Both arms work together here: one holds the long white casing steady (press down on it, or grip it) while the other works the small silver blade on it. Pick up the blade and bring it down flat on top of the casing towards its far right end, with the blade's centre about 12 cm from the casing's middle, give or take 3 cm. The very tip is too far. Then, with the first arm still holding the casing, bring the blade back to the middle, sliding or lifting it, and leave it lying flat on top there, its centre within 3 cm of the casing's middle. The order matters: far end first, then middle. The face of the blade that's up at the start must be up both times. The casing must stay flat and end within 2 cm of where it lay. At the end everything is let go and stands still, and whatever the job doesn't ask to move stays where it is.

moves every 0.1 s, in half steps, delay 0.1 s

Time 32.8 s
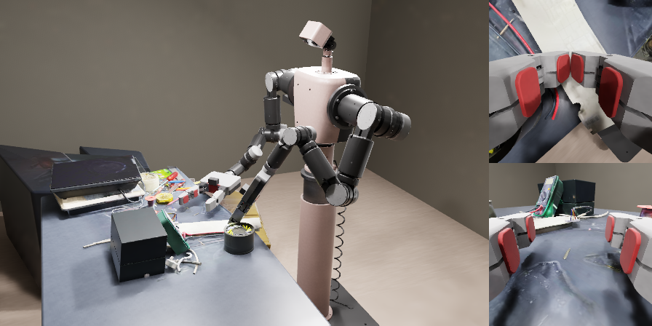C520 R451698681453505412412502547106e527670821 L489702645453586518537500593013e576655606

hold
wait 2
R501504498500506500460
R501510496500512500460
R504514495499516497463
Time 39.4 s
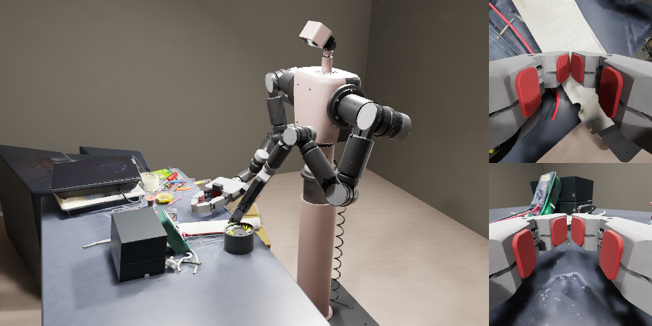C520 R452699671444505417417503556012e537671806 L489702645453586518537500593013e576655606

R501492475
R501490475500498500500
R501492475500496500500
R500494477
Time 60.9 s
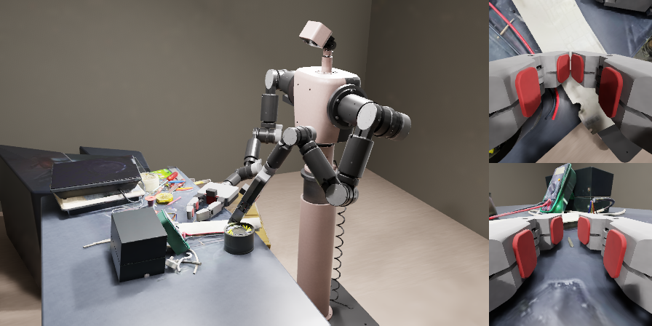C520 R452705665457506410410502543030e519665802 L489702645453586518537500593013e576655606

R493500495500510500500
R498504495500506500500
R501512498501502498505
R501512498
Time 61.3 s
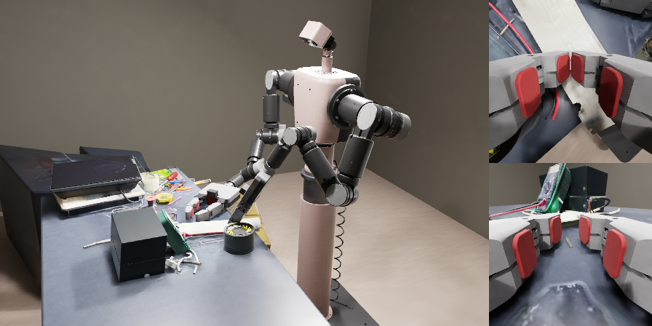C520 R451704664453505412412503547030e523666800 L489702645453586518537500593013e576655606

R500510500
R500510500
R501506498
hold
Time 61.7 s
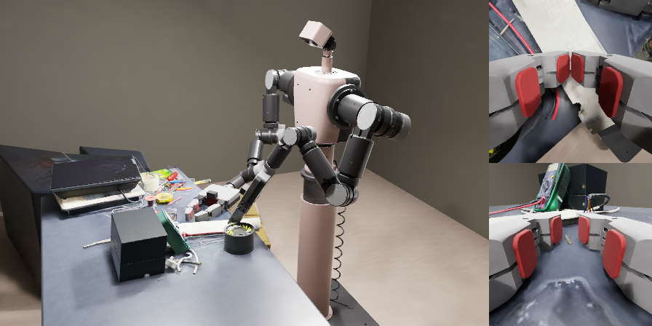C520 R450705664453504412412503548028e522665798 L489702645453586518537500593013e576655606

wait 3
R501502503
R505502504
R506500502501500503491
R501500503501500503491
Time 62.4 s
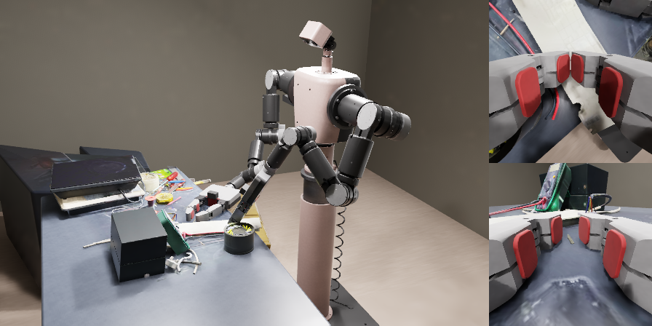C520 R451705664453504412412503547023e522665798 L489702645453586518537500593013e576655606

R499502502500500500494
R500502500500500500492
hold
hold
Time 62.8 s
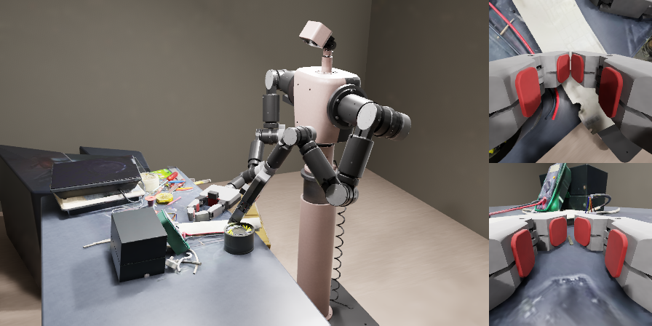C520 R451705664453503412412503548011e522665798 L489702645453586518537500593013e576655606

hold
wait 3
R500500500503500499500
R502500501
R501494503
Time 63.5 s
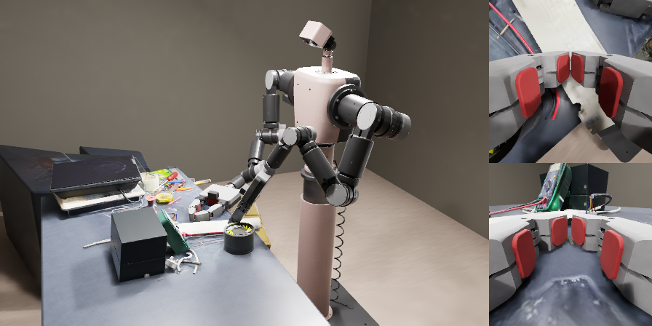C520 R451705664453504412412503547012e523666799 L489702645453586518537500593013e576655606

R499492502
R499486502
R500486500
R498476499
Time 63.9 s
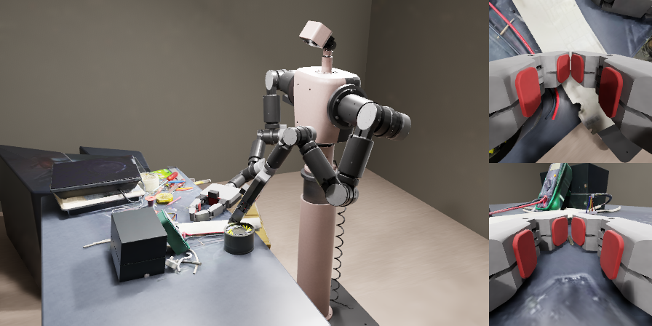C520 R452705665453505412412502547012e525667801 L489702645453586518537500593013e576655606

R497472501
R499470502
R499472502
R497478501
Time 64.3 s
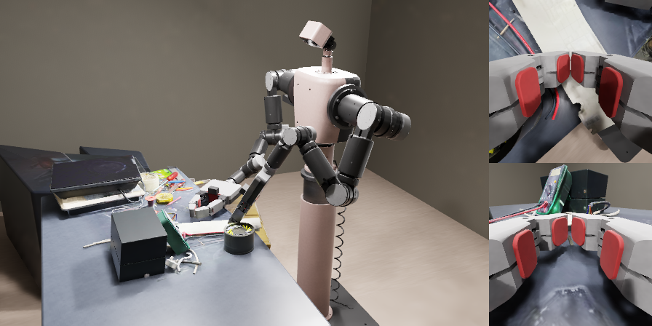C520 R452701665453506412412502547012e528668803 L489702645453586518537500593013e576655606

R497484501
R500490500
R500494500
hold
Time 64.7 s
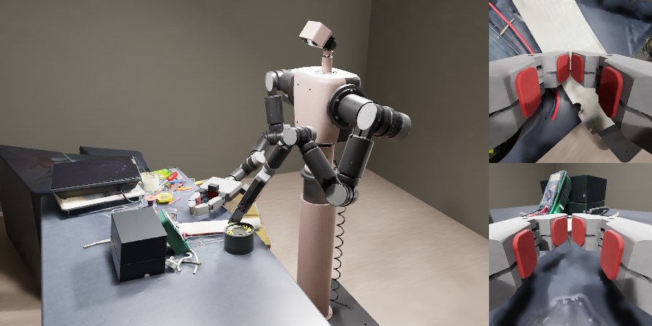C520 R452698665453506412412503548012e531669803 L489702645453586518537500593013e576655606

hold
hold
R501498492
R500498483
R501496462
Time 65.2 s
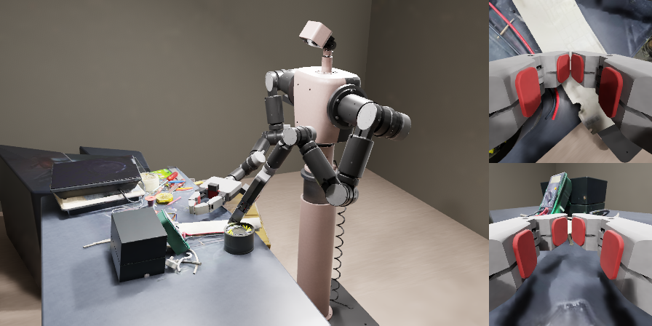C520 R452697664453506412412503548012e530668801 L489702645453586518537500593013e576655606

R502496448500498500500
R503496439
R504498437
R503498452
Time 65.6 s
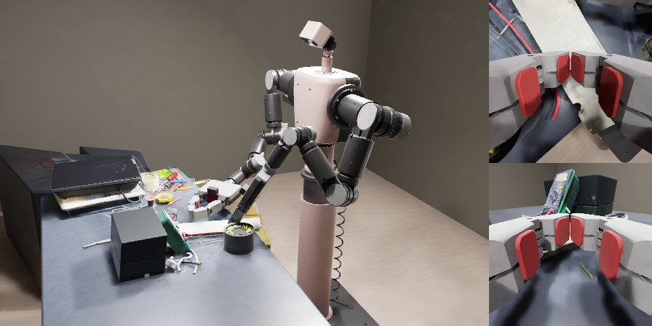C520 R452697653453506412412502547011e526664792 L489702645453586518537500593013e576655606

R503500469
R501500485
R501498496e492500504
hold
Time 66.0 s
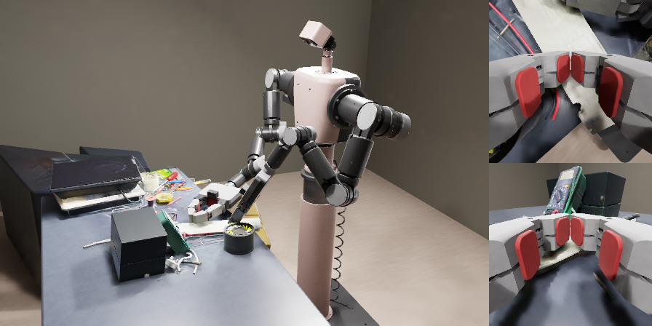C520 R453698647453506412412502547011e522659785 L489702645453586518537500593013e576655606

hold
hold
hold
hold
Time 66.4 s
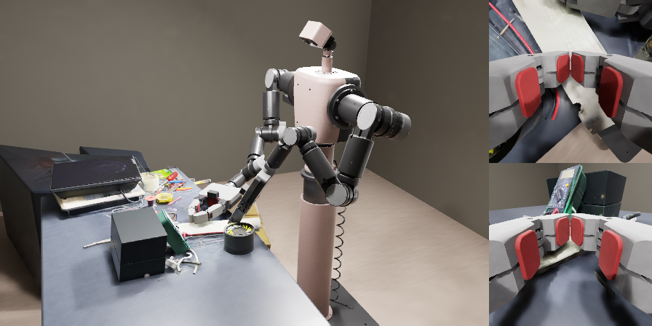C520 R453698647453506412412503547011e522659785 L489702645453586518537500593013e576655606

hold
hold
R498498510503500499532
R498496523501500498532
R493496542498500499510
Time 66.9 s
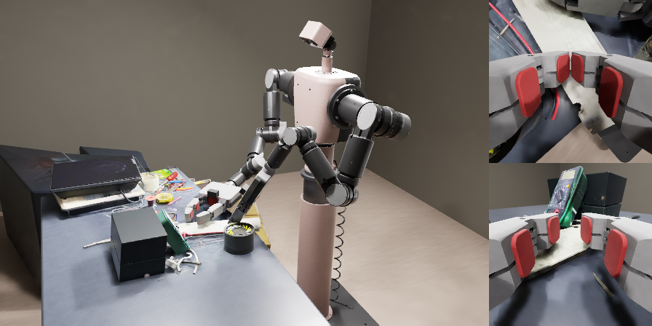C520 R453697648454506412411502546039e523661788 L489702645453586518537500593013e576655606

R495498554
R494502557
R493506555
R497510537
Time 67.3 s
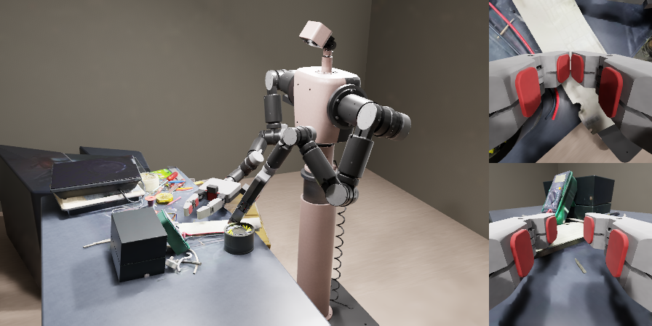C520 R451697659454506411411503546042e527667798 L489702645453586518537500593013e576655606

R498514523
R499508508
hold
hold
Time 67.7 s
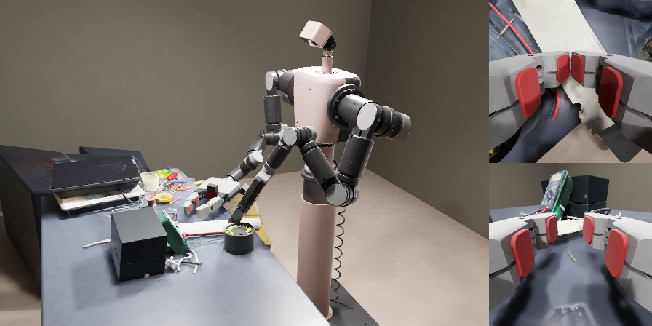C520 R451698663454506412411503546042e527668803 L489702645453586518537500593013e576655606

hold
hold
hold
hold
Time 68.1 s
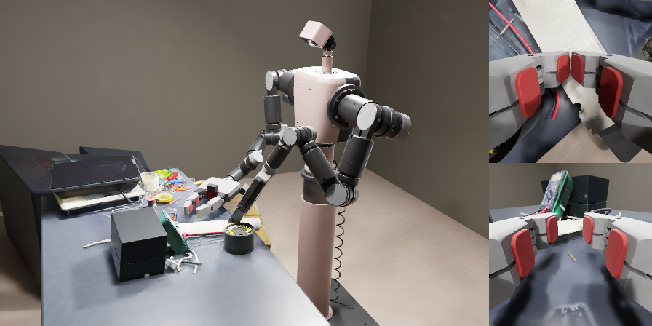C520 R451698663454506412411503546042e527668803 L489702645453586518537500593013e576655606

hold
hold
hold
hold
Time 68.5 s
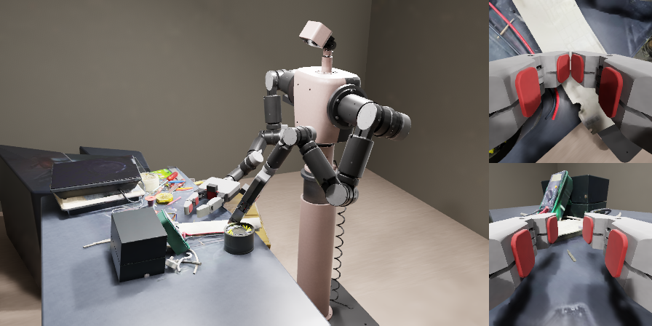C520 R451698663454506411411503546042e527668803 L489702645453586518537500593013e576655606

hold
hold
hold
hold
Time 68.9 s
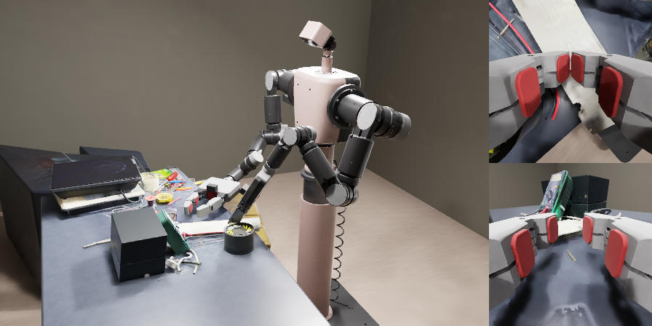C520 R451698663454506411411503546043e527668803 L489702645453586518537500593013e576655606

R504504506497502501487
R507510511497502501486
R507518509
R505522508
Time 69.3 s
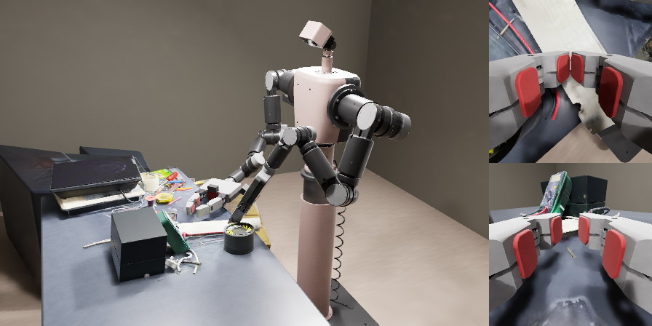C520 R452699664453505412412504547030e526668803 L489702645453586518537500593013e576655606

R503522503
R502522501
R500518500
R501514498
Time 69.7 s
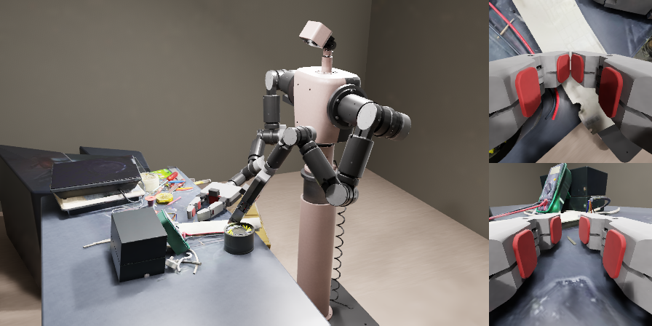C520 R452704665453505412412503547031e523667803 L489702645453586518537500593013e576655606

R501510498
R500512500
R500506500e508500490
Re510502495
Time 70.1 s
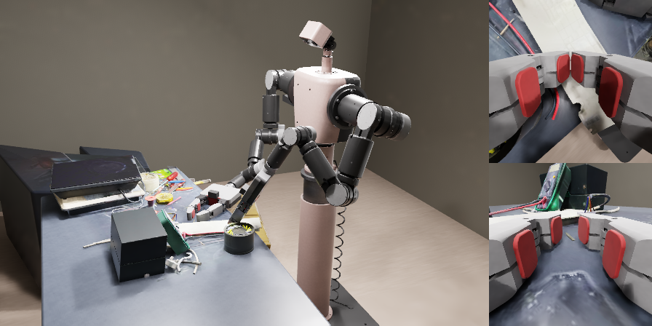C520 R452705665453504412412503547028e522666801 L489702644453586518537500593013e576655606

R501504503
hold
hold
hold
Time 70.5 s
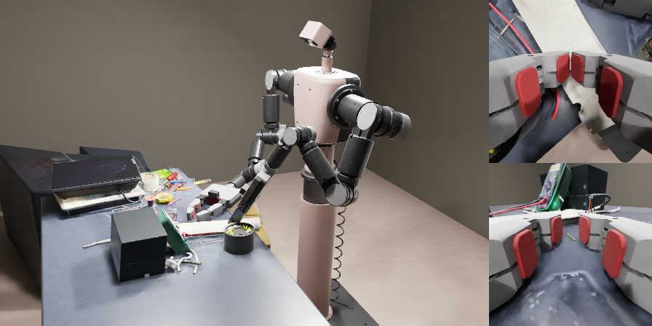C520 R452705665453504412412503547029e523666801 L489702644453586518537500593013e576655606

hold
R500490500
R499480497
R496484494497498501500
R492492493499496502500
R497506497
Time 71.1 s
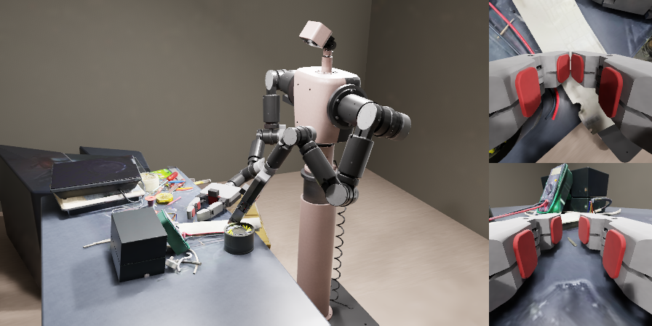C520 R452703664454504411411503546029e523666801 L489702644453586518537500593013e576655606

R498510499
R500512500
R501512498
R500506500
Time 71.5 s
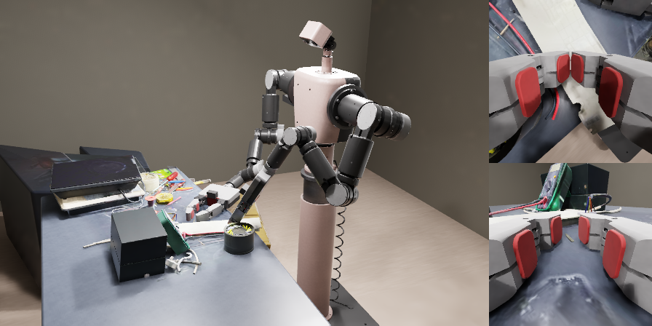C520 R451705664454504411411503546029e520665800 L489702644453586518537500593013e576655606

hold
hold
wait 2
R500502500501500498500
hold
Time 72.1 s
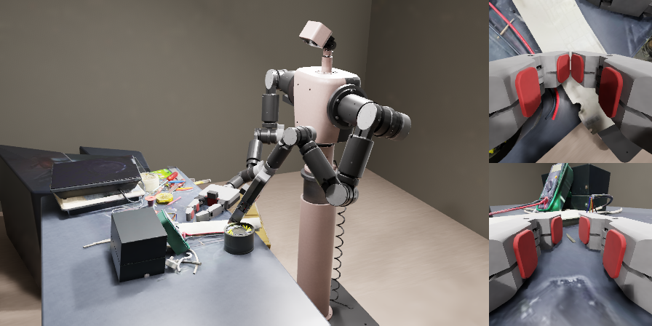C520 R451705664455504411411503545029e520665799 L489702644453586518537500593013e576655606

R500502500501498498491
R500502500500498500490
R498500499500500500494
R500502500500500500493
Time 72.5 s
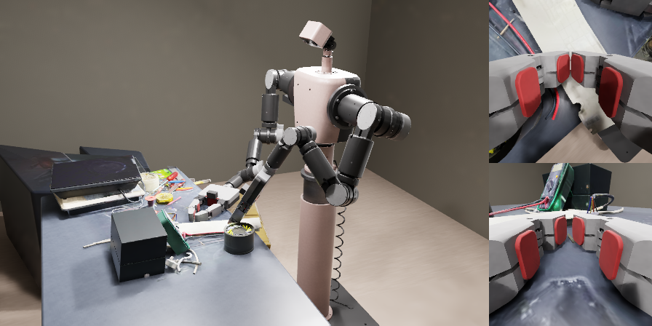C520 R451705664455504411411503545015e519665799 L489702644453586518537500593013e576655606

hold
hold
hold
hold
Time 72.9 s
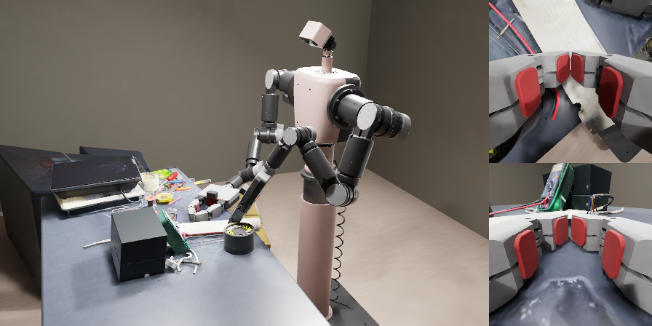C520 R451705664455504411411502545011e519665800 L489702644453586518537500593013e576655606

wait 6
R500488500
R500474500
R499480502499496497519
R497488501498494499518
R496496499500486500505
